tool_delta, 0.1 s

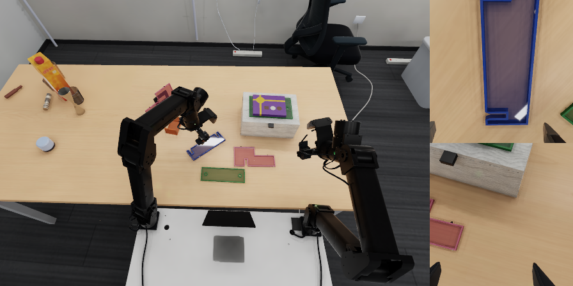R 330 716 418, -14 77 63, 98 0 21, 67. L -91 820 525, 9 100 3, 59 -3 -80, 79. Camera 905, -1 86 51, 100 2 0

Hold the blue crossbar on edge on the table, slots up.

R504498499501502499501 L496507504503494499501
